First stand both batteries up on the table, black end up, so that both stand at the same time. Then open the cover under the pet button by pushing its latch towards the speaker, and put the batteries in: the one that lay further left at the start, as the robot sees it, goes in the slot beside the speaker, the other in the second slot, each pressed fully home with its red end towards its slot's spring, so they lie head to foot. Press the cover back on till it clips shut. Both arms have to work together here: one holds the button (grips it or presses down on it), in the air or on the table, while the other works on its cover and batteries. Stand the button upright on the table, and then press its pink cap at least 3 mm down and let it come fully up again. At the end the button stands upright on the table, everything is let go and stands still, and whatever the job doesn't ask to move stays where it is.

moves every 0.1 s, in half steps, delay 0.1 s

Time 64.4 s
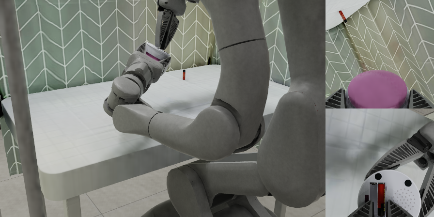C521 R500559537472589465435455438016e591462543 L496561533524488596413454516080e521562382

R496496502
hold
R499494502
R502490501
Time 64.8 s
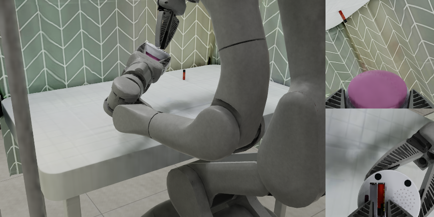C521 R499558537472589464435455438016e591461543 L496561533523488596413454516080e521562382

R512490496
R523492491
R514496500502502501484
R505498508502502501484
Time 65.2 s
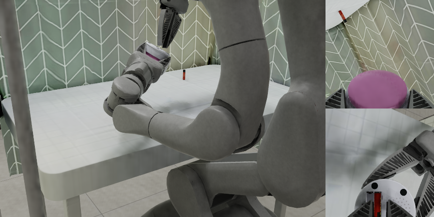C521 R502557534472589463436454438002e594459543 L496561533523488596413454516080e521562382

R501500510
R501500510
R501502510
R502502508
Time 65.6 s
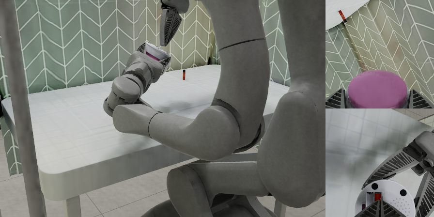C521 R502556534471589464436454439000e594458543 L496561533523488596413454516080e521562382

R498506506
R495510504
R493514500
R492514497
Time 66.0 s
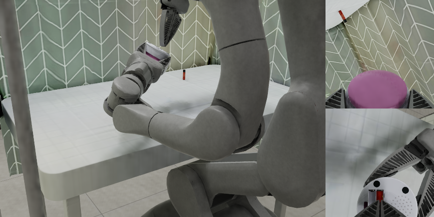C521 R501558535471589464435454439000e594459543 L496561533523488596413454516080e521562382

R492512497
R492512497
R495508497
R495502497
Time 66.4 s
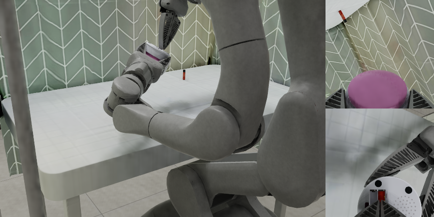C521 R501560535471589464435455439000e594459544 L496561533523488596413454516080e521562382

R501492498
R506484499
R505464515500500500534
R504448531500498500534
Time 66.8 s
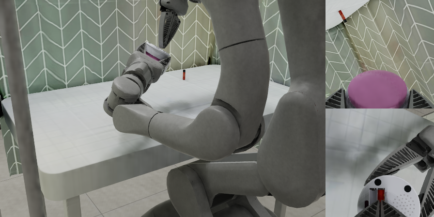C521 R501557536471589465435454439005e594459544 L496561533523488596413454516080e521562382

R504468524501498498523e493514503
R503492502e499512504
R503502495
R502502497
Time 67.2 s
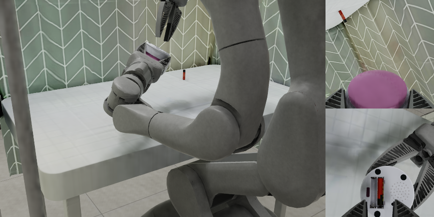C521 R501552540471589465435455438032e593460544 L496561533523488596413454516080e521562382

R502500497
R502500494
R501500496
hold
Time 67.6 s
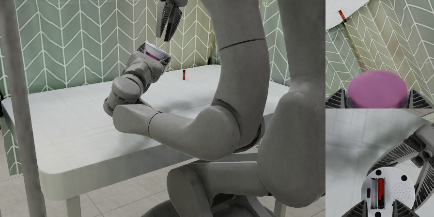C521 R501552539472589465435455438032e594459543 L496561533523488596413454516080e521562382

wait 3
R510500518507506500500
R518498535517510499500
R526496562528516501500
R529492573532520502500
R518490552521514501500
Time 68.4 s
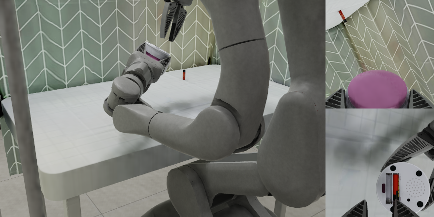C521 R507553548470593481429465439032e602451542 L496561533523488596413454516080e521562382

R517490551521512501500
R529498566529518500500
R521494552523514501500
R518492552522512503500e542484491
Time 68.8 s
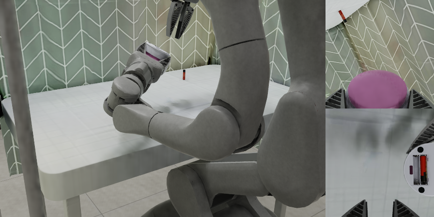C521 R511552555469595495425473440032e609444539 L496561533523488596413454516080e521562382

R529500569529518502500e549486491
R516498549521514504500
R519504548521514504500
R529514566529518502500
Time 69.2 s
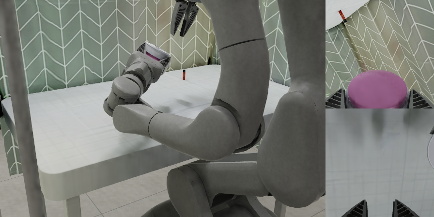C521 R516554566468594515419482444032e616440537 L496561533523488596413454516080e521562382

R519508548522512503500
R515516543521512504500
R522532557528518504500
R518524543519514503500
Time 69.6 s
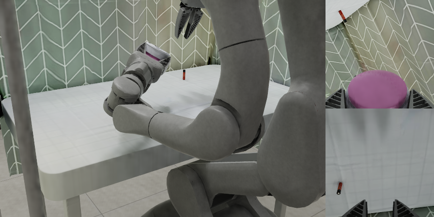C521 R520558577469588535414489451032e618439536 L496561533523488596413454516080e521562382

R513532535519512503500
R518546545528516504500
R516538530521512501500e479528517
R514544526521512501500e468540524
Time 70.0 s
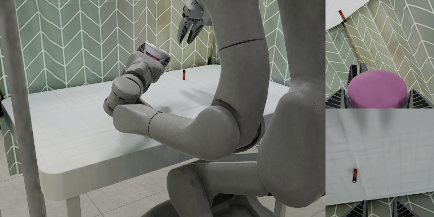C521 R523565583472582550410495457032e614442538 L496561533523488596413454516080e521562382

R511554534527516506500
R510546518519510503500
R514550519519510503500
R514556533527514506500
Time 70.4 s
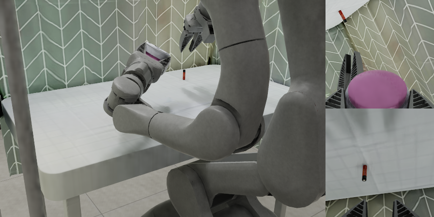C521 R524572588473573563407497464032e606450542 L496561533523488596413454516080e521562382

R512548518519510503500
R508544513518508502500
R508540524521510504500
R507542519519508503500
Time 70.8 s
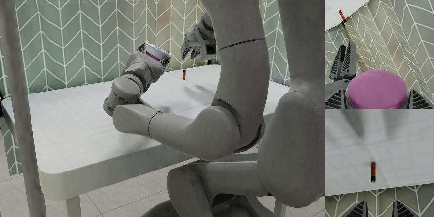C521 R526580593477561575404499471032e593463544 L496561533523488596413454516080e521562382

R504530512513506502500
R501524510509504501500e486548503
R500520512508502503500e497542505
R507520512505504503500
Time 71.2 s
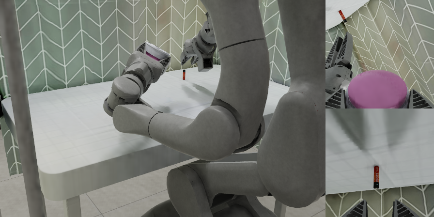C521 R526587596479554582403500475032e585475544 L496561533523488596413454516080e521562382

R505514510
R500510507504500501500
R499508509506500502500
R499508509
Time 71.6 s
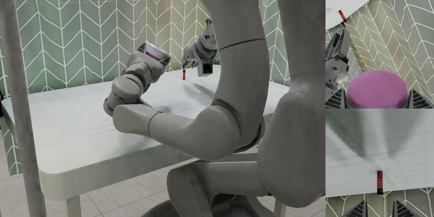C521 R527590597480552583403500477032e584479544 L496561533523488596413454516080e521562382

R500508507504502501500e507526504
R500504507e508524505
R504506505
hold
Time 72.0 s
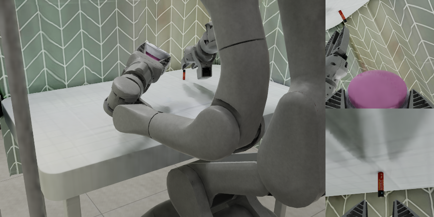C521 R527591598481550584403500478032e585483545 L496561533523488596413454516080e521562382

hold
hold
R493510515
R493522526
R494522524
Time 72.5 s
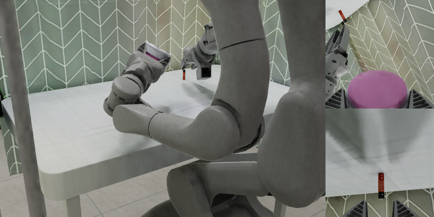C521 R527592600481550584403500478032e585485545 L496561533523488596413454516080e521562382

R494520520500500500495
R494516517500500500495e520526506
R496514514e522526507
R506514513
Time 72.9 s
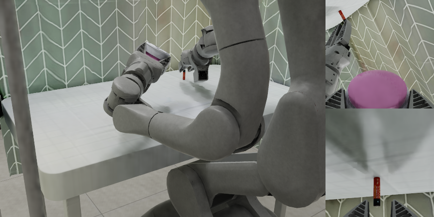C521 R525596604480550584403500477028e587489546 L496561533523488596413454516080e521562382

R501510510
R497508508
R495508508
R496508507e515516503
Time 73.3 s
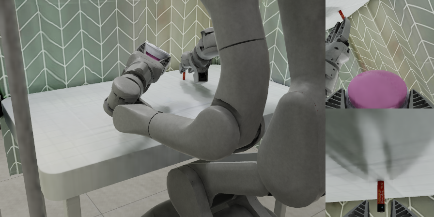C521 R525598606481550585402500478028e589492546 L496561533523488596413454516080e521562382

R497506505e517516504
R506508509
R502504504
R499500502
